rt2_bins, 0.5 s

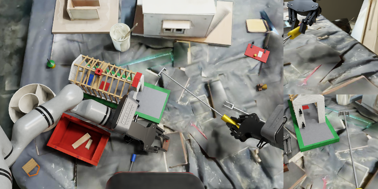R 280 -268 81, 41 50 -76, 77 -64 0, 18. L 229 -55 28, -29 -82 -50, -94 33 0, 35. Camera 108 2 853, 32 1 -95, 0 -100 -1

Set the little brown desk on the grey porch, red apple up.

0 128 128 128 128 128 128 255 128 129 127 127 127 127 60
